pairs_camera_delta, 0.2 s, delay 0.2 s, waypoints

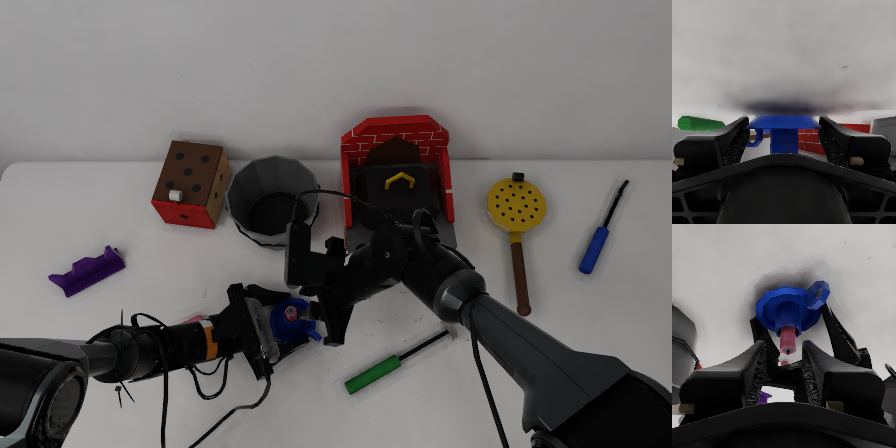R -40 113 711, -52 38 77, 0 90 -45, 29. L -70 149 769, 79 -7 60, -39 -82 42, 72. Camera 776, 0 -44 -90

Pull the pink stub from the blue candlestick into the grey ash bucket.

R: position x=-3 y=+0 z=-1 rotation rx=-0.1 ry=-0.2 rz=-0.1 grip=-1 | L: position x=+1 y=+0 z=+3 rotation rx=+0.3 ry=+0.1 rz=+0.0 grip=-41
